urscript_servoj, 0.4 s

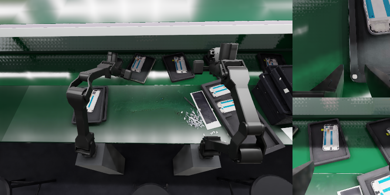R joints 0 71 74 -43 1 0, 359 -304 276, 77 -1 -64, -1 -100 1, 86. L joints -12 122 83 -14 4 8, 517 181 34, 57 -20 -80, -36 -93 -2, 24. Camera -154 -19 838, 51 3 -86, 1 -100 -3
servoj([0.0060, 1.2336, 1.2905, -0.7457, 0.0132, 0.0030]) # right
rq_move(0) # right
servoj([-0.2080, 2.1233, 1.4492, -0.2491, 0.0765, 0.1373]) # left
rq_move(184) # left

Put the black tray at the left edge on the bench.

servoj([-0.2155, 2.3011, 1.8146, -0.5967, 0.0721, 0.1359]) # left
rq_move(181) # left
